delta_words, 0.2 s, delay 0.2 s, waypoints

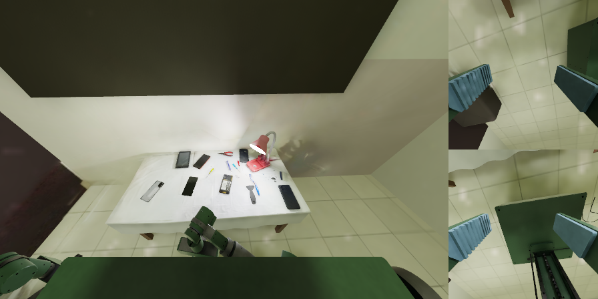R -96 737 117, 1 100 0, 99 -1 -14, 86. L -601 740 52, 0 100 0, 97 0 -26, 86. Base. Camera 786, 0 66 75, 100 0 0

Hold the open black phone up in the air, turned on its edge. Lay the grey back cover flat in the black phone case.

R right 0 tipaway 0 L right 0 tipaway 0 B520497497
